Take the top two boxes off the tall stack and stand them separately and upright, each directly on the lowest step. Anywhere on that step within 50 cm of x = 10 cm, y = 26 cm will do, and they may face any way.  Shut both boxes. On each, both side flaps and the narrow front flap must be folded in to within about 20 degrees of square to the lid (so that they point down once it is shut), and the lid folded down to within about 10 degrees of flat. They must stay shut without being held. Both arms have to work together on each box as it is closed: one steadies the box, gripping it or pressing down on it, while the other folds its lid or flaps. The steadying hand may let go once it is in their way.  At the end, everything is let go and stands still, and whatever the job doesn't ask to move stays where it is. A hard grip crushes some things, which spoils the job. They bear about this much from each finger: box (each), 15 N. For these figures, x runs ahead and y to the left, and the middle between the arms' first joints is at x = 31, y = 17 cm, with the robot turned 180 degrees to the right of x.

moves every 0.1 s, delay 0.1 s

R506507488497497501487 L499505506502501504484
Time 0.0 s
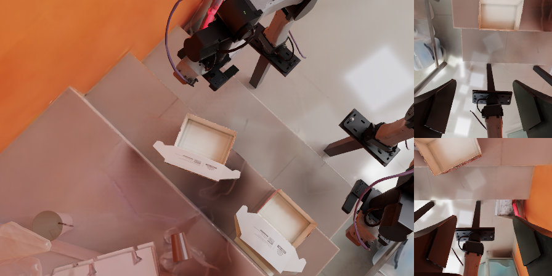C583 R506784338468589468427499569087 L608783241470589466426501567087

R513515477495495501487 L498509512504502509484
R518518469492493502492 L497511517506504513490
R519513464489494504486 L496506520505504517483
R517509462486495506487 L493503520504506519483
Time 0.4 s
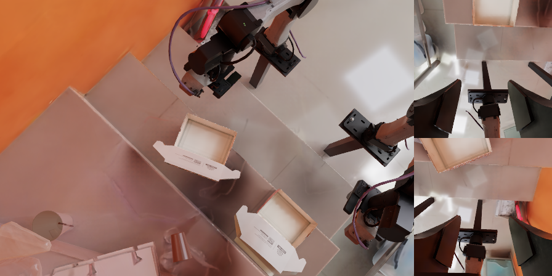C583 R510792332473590467423500564072 L609788244466590472426493567068

R515509461485495506492 L491503520504507519489
R515510460485495505486 L489504520504507519483
R514510458485495505487 L489504520504507520484
R514509458485494505492 L489504520504507519490
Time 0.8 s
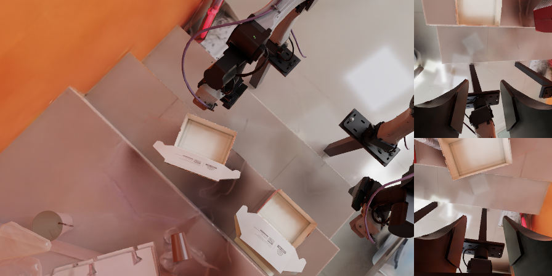C583 R516799322473586458418503557052 L609792249453586479429478567043

R513510458484494505486 L490503520504507520483
R512510459484495505486 L489503521504508520483
R512509459484495504492 L490503521504508520490
R510511458483494504500 L489502522504508520486
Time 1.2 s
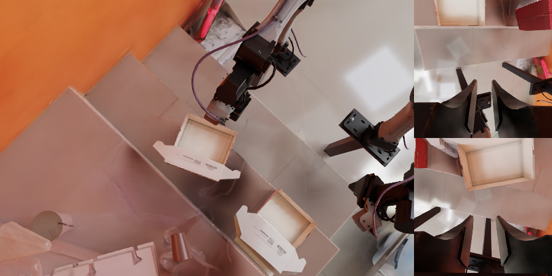C583 R522808312475582449414505550035 L608797255441579486435463567022

R508512458483494504500 L489502522504508521486
R507513460483494504500 L490502522504508521492
R504514459482493504500 L490502522504508521494
R502516460482492504500 L490501522504507521494
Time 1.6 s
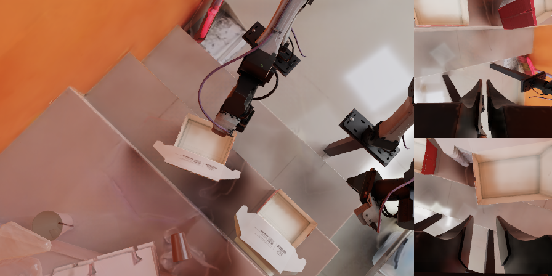C583 R525817303477577441411507544035 L607802260429570494444450566003

R500517462484492503500 L490500522503507520500
R500510467486493503500 L491495517502506517500
R500499474489495503500 L491496518502506518500
R500491481491496503500 L492498519503506519500
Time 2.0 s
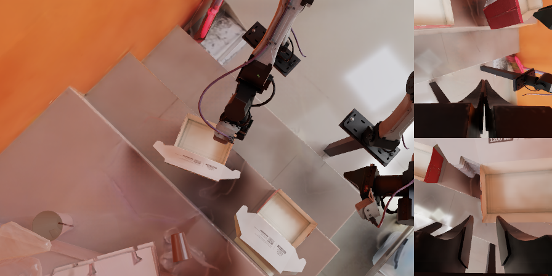C583 R525826296479571433409510539035 L606805265420561500454440565000

R501490486493496502500 L493501522505506519500
R502493489495497501500 L493496517503505516500
R503495491496497501500 L493493516502504515500
R503495492496497501500 L494493515503503514500
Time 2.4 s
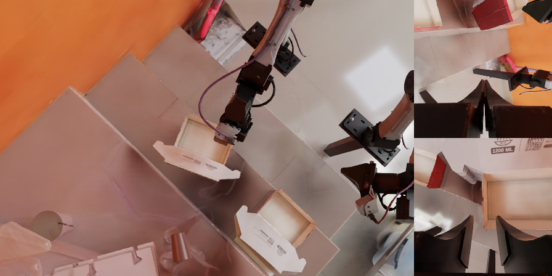C583 R525825294478568430408510538035 L605808268414551505464433565000

R502496494497497500500 L495495516504503513500
R502498496 L495494516504503513500
L495494517505503513500
L495494517506502513500
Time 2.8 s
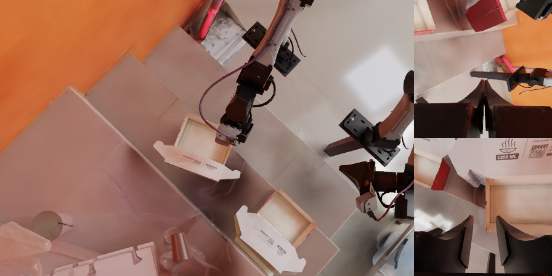C583 R525823292480566427407511535035 L605810270411545508470431566000

L496494517507502512500
L496492514507501510500
L496490512507501508500
L496489511507500507500
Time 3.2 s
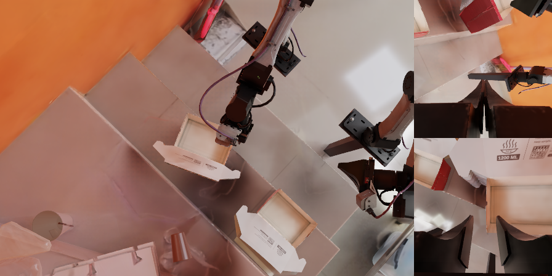C583 R525823292480566427407511535035 L604811272409540510476429566000

L497490510507500506500
L497490511507500506500
L497490511507500506500
L498491509507499505500
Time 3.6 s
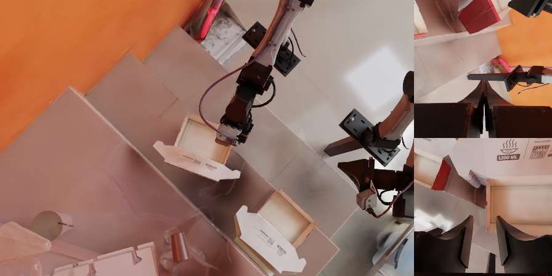C583 R525824292480566427407511535035 L604810272408538510477428566000

L499494507506499503500
L499496505504499502500
L499499503
hold
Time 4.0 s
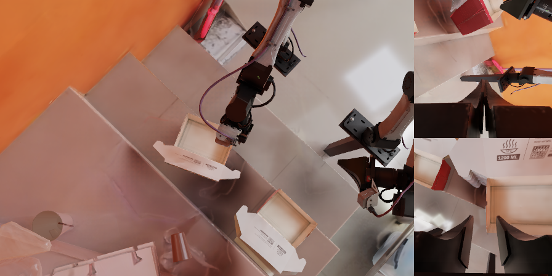C583 R525824292480566427407511535035 L603809274407534512480424562000

hold
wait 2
R501512503
R501521505
R502527507
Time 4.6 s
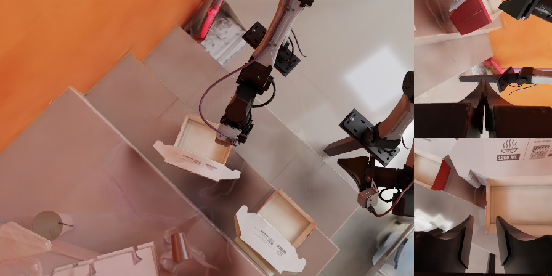C583 R526825292481566427407511535035 L603809275407534512480423561000

R501523505
R499515501
R498511498497500502500
R498510498
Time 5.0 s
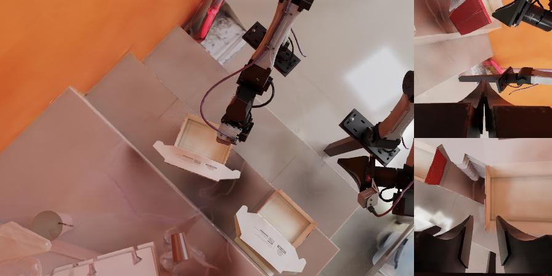C583 R527832294481567428407512535035 L603808275407534512480423561000

R498510498
R498509498
R498509499
R498509500
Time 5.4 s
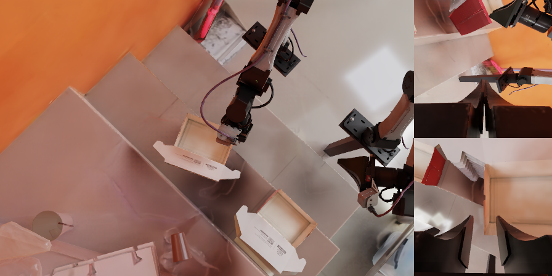C583 R527835294481566428407511535035 L603808275407534511480423561000

R499508500
R499506500
R499504500
R499503501
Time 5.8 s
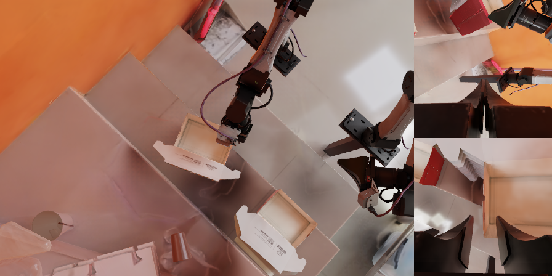C583 R526837294481566427407511535035 L603808274407534511480424561000

R499503501
R499503502
R500503502
R500503502
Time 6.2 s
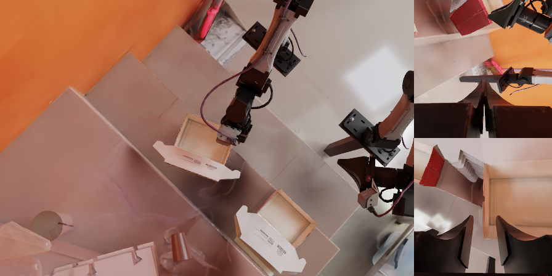C583 R526837293480565427407511535035 L603808274407534511480424561000

hold
hold
hold
hold
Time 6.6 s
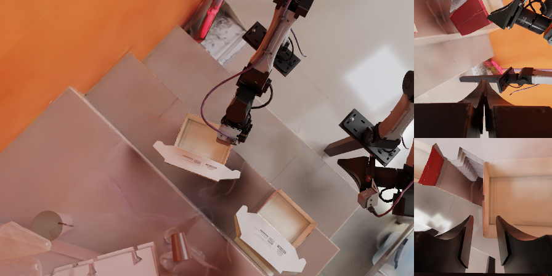C583 R526838294480565427407511535035 L603808274407534511480424561000

hold
R500500500501500500470
R500500500500500500470
R500500500500500500485
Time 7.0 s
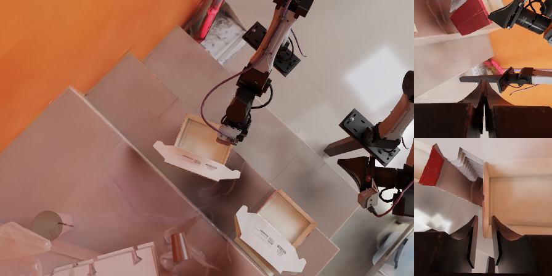C583 R526838294480565427407511535012 L603808274407534511480424561000

hold
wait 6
R500500500503500507496
R500500500506500513500
R500500500508500519500
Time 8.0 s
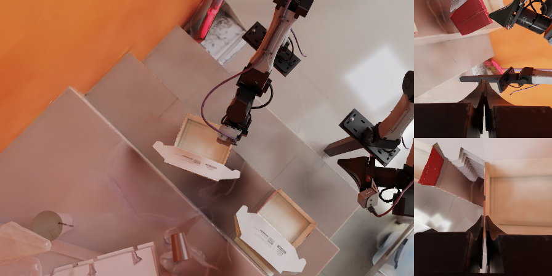C583 R527838293480566427406509534002 L603809274407534511480424561000

R498499501509501523507
R495498503507502518500
R494498503504502512500
R494499504502502506500
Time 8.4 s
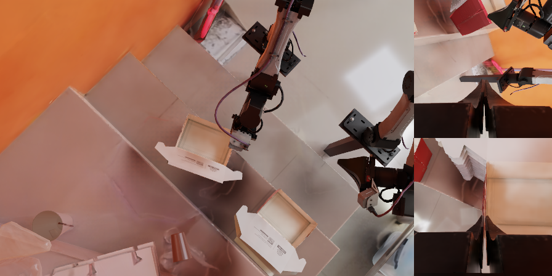C583 R528838293470566431406491532002 L603809274407534511480424561000

R496499503501502504500
R497499502501502503500
R497499503501502503500
R498499502
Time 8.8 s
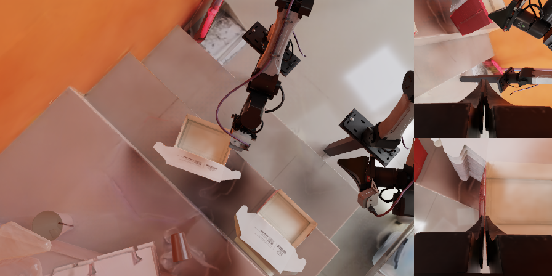C583 R527838293468566432406488533001 L603809274407534511480424561000

R498499502
R498499502
R498500502
R498500502
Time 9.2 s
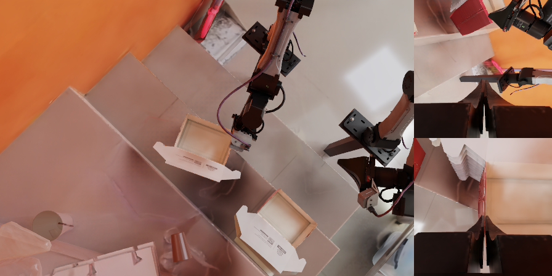C583 R527838293466566433407487533001 L603809274407534511480424561000

R499500502
R499499502
R499499502
R499500501
hold
R499489501
R499478501
R500463500
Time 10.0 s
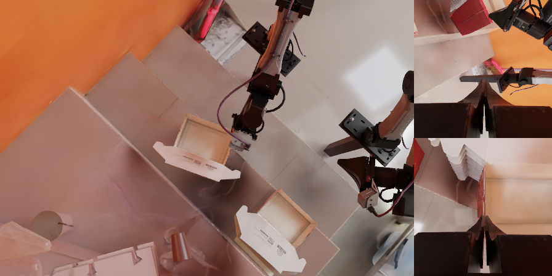C583 R527838294466566433407486534001 L603809274407534511480424561000

R500450497
R500455496
R502459499
R505464503
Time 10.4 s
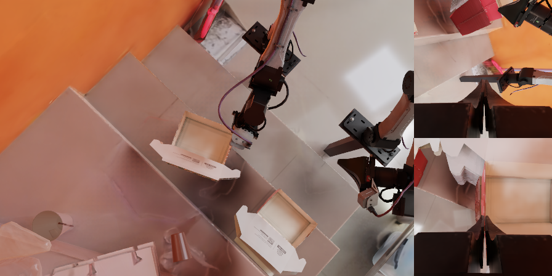C583 R526826294464565433408485535001 L603809274407534511480424561000

R508464505
R509462506
R515468518499494498500
R522475527499489498500
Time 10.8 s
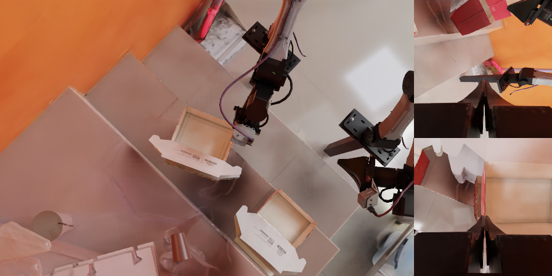C583 R527818296464566434408484535001 L603809274407534511480424561000

R522481524499488498500
R530492523500483497500
R539504523503478495500
R535509518504480494500
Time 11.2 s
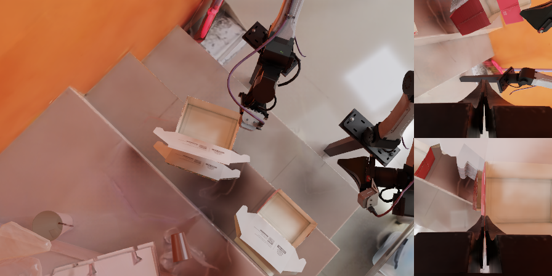C583 R531811304467563430406482528001 L603809274407534511480424561000

R538507515502478495500
R543506512501475495500
R548509513501472495500 L489503509
R549507512501471495500 L477506517
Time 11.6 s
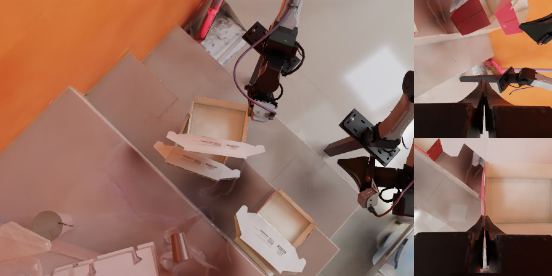C583 R539813311479565427402481512001 L603809275407534511480424561000

R539505508501477495500 L477504516
R538506507501477495500 L474501507500495501500
R536506507500478494500 L472500498501492501500
R536506507500478494500 L471503500501492500500
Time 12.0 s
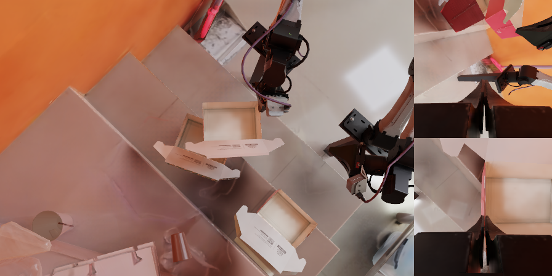C583 R547815314493566425402481493001 L597812285407535515482424563000

R530502505500483494500 L478496492499492501500
R528501503500484495500 L479493488498491502500
R526501503500485495500 L481494488498491502500
R525502504500486495500 L482497495497494502500
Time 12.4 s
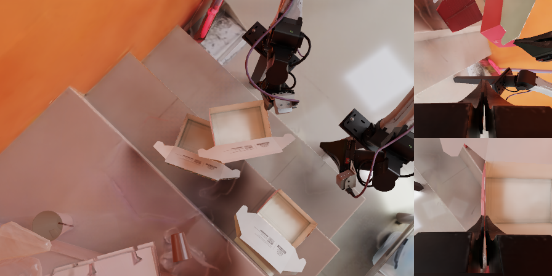C583 R552816315502566425404481481001 L591814288408536514479423560000

R523501504500487494500 L483495494497494503500
R522500503500488494500 L484494492496494503500
R522500503500488494500 L485493491496494503500
R522500503500488494500 L486494492495495503500
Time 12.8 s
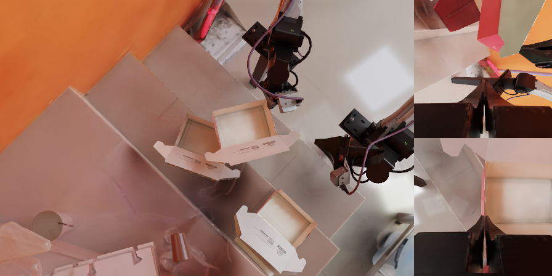C583 R555817316507566425405481475001 L588815290408536513478422559000

R522500503500488494500 L486494493495495504500
R521500503500489494500 L488493493495495504500
R519499502500491494500 L490492491495495504500
R517499502500492494500 L491490489495496505500
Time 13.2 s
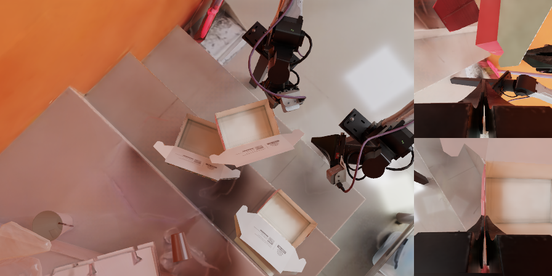C583 R556818317510566426406482470001 L586816291408537512476422558000

R516498501500493494500 L492491489495497505500
R515498501500493494500 L493491490495497504500
R515498501500493494500 L494492491495497504500
R514498501500494495500 L494493492496498503500
